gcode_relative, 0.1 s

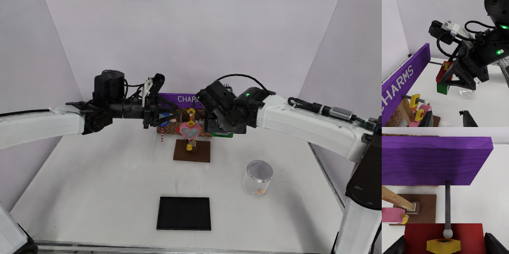R 368 -117 239, 73 -7 -68, -6 -100 4, 76. L 345 39 300, 21 -96 -18, -98 -21 0, 30. Camera -163 -11 691, 75 0 -67, 2 -100 2

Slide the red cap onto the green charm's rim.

T1 G91 G1 X1.5 Y-0.1 Z0.3 A0.0 B0.0 C0.0 S71.1
T2 G91 G1 X0.0 Y0.0 Z0.0 A0.0 B0.0 C0.0 S29.4
